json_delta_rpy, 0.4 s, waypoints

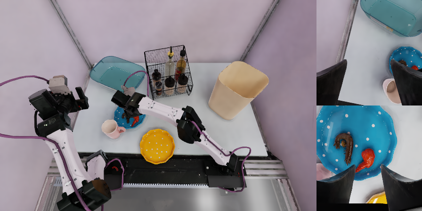R 284 170 77, 50 17 -85, 31 -95 -1, 50. L 255 408 274, 89 14 -43, 16 -99 0, 85. Camera -124 8 849, 51 3 -86, 1 -100 -3

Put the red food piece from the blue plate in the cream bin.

{"right": {"position": {"x": 1.9, "y": 4.3, "z": -42.5}, "rotation": {"roll": -1.5, "pitch": 0.5, "yaw": 0.5}, "grip": 0.59}}
